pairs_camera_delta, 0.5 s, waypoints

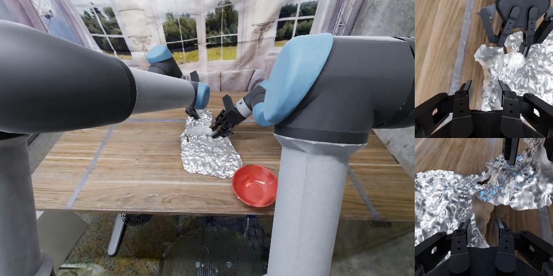R 32 -28 860, -68 53 51, -14 -77 62, 36. L -51 -108 834, 37 55 75, 14 77 -63, 36. Camera 658, 0 -68 -73

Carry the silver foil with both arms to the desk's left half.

R: position x=-2 y=+4 z=+2 rotation rx=+0.0 ry=+0.2 rz=-0.2 grip=-1 | L: position x=+4 y=+1 z=+4 rotation rx=+0.1 ry=-0.4 rz=+0.0 grip=-1
